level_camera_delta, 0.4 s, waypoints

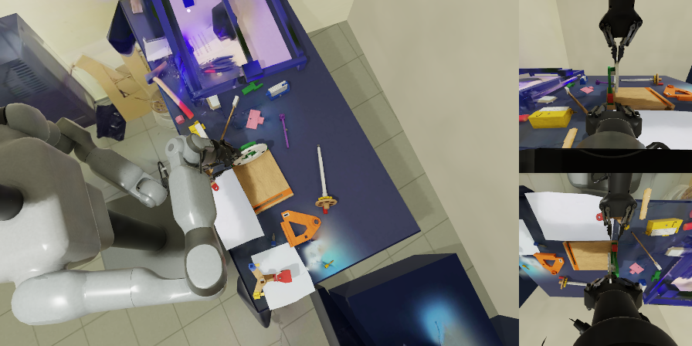R -63 1179 374, 49 84 24, -46 2 89, 8. L -137 1298 359, 85 29 45, 47 0 -89, 27. Camera 1344, 0 97 25, 100 0 0

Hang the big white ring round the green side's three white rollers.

R494499512501499502492 L500500500500500500499
